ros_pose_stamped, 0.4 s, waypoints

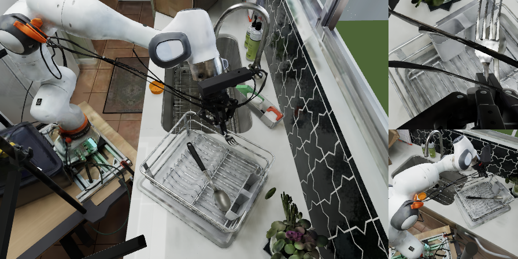R 270 -619 510, -20 -58 -79, -92 39 -5, 6. Camera -94 -852 1127, 41 40 -82, 70 -72 0
pose: {position: {x: 0.2696, y: -0.6186, z: 0.5096}, orientation: {x: 0.517, y: -0.793, z: 0.198, w: 0.254}}
gripper: {position: 0.0064}

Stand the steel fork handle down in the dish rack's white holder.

pose: {position: {x: 0.2385, y: -0.6600, z: 0.5155}, orientation: {x: 0.564, y: -0.740, z: 0.222, w: 0.292}}
gripper: {position: 0.0003}
